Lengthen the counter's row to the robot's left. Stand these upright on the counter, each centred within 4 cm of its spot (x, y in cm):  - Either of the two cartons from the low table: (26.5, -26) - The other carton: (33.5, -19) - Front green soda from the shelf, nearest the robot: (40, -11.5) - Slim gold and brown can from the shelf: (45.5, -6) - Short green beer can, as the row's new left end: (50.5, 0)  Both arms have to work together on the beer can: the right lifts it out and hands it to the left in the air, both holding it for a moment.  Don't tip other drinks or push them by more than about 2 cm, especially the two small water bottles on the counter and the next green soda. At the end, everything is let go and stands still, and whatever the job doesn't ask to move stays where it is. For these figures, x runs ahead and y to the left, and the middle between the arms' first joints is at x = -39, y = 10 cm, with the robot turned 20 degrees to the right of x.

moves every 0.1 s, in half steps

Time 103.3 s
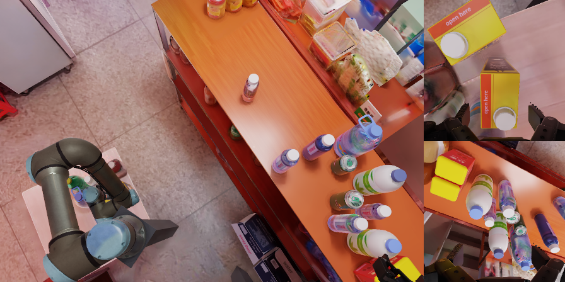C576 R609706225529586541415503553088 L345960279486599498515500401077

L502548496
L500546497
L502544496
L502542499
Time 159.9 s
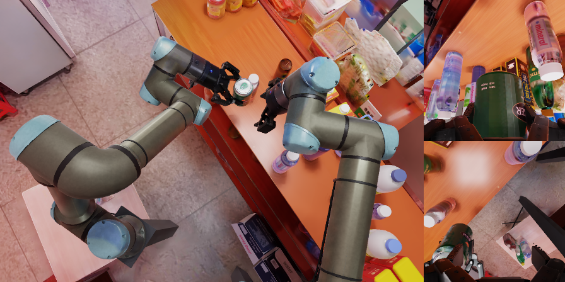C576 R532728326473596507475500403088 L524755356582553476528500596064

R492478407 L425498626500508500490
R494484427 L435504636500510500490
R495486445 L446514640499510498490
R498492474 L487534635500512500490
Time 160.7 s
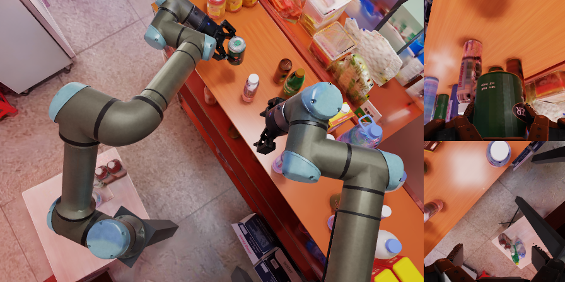C576 R530725313473596507475500403088 L524769399577553465541500591064

L624582541500510500490
L628582533500510500490
L625582533500510500490
L610588529500510500490
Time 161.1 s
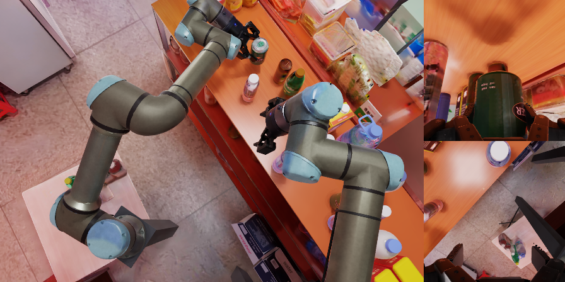C576 R530725313473596507475500403088 L547784406575553460547500588064

L596590524499508498490
L559584514
L532572507
L507552500
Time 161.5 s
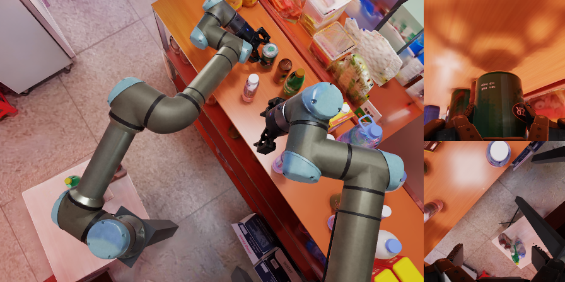C576 R530725313473596507475500403088 L556799408574552458549500587064

L506538498
L503518498
L503510498
L502504496
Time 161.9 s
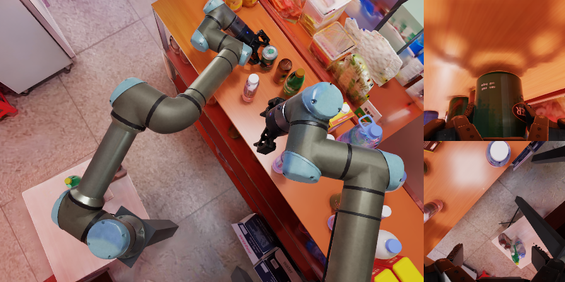C576 R530725313473596507475500403088 L557803408574552458549500587064

hold
hold
L502496499
hold
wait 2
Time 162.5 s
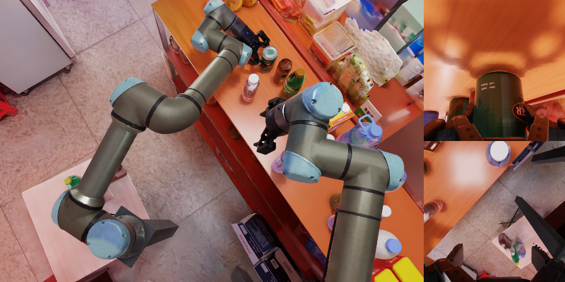C576 R530725313473596507475500403088 L557803408574552458549500587064

L500502500500500500515
L500506500498500501515
L487492507498500501515
L476480515498500501513
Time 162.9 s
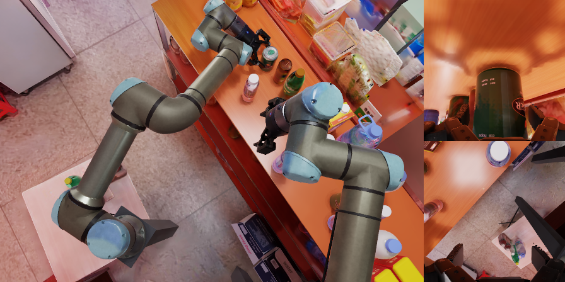C576 R530725313473596507475500403088 L556802409574552457550501587078

L448464528
L432448539
L419438534
L417434525
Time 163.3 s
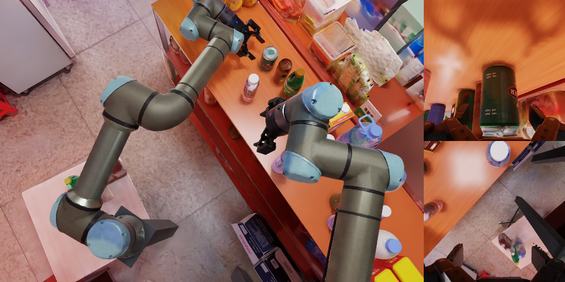C576 R530725313473596507475500403088 L544793414574552457550501587079

L419430511
L419434504
L437448499
L452460498
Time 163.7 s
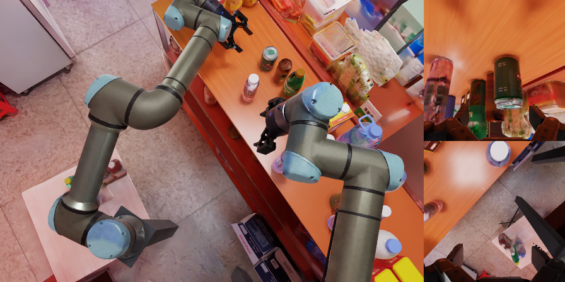C576 R530725313473596507475500403088 L532781415574552457550501587079

L476482500
L486494501
L496504501
L497506500
L498504501
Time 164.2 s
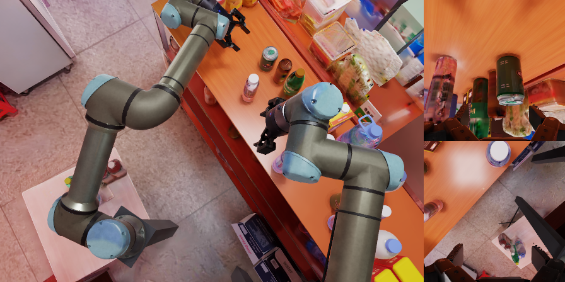C576 R530725313473596507475500403088 L530779415574552457550501587079

L498504501
hold
L497504500
L497504500
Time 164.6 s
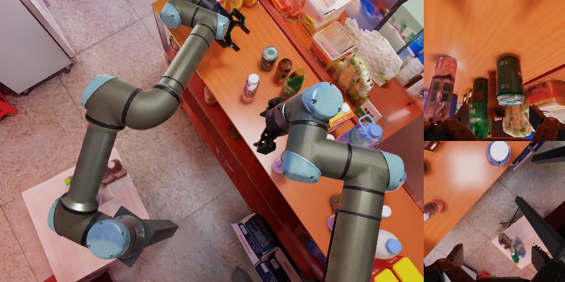C576 R530725313473596507475500403088 L530779415574552457550501587079

hold
hold
hold
hold
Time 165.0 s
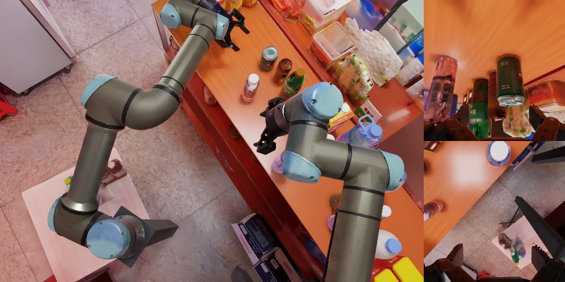C576 R530725313473596507475500403088 L529779415574552457549501587079

hold
hold
hold
hold
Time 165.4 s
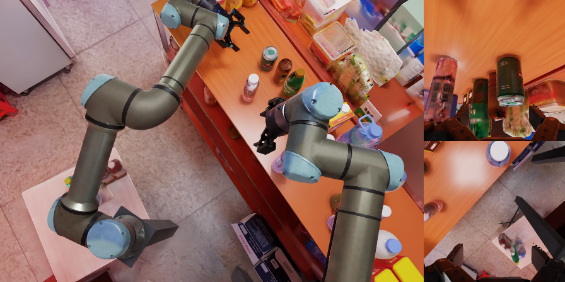C576 R530725313473596507475500403088 L529779415574552457550501587079

hold
hold
hold
hold
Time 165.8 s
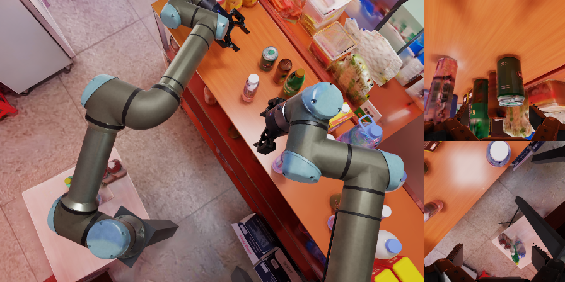C576 R530725313473596507475500403088 L529779415574552457550501587079

done
